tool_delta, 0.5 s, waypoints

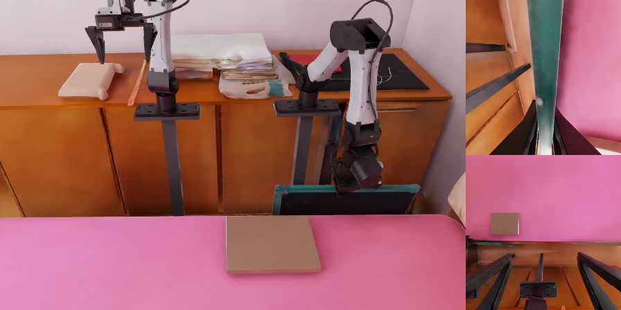R -244 351 845, 3 89 -46, -100 1 -4, 98. L 321 793 887, -1 98 20, 0 20 -98, 17. Camera 855, 0 59 80, 100 0 0

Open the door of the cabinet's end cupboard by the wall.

R500500500 L500503503499500500519
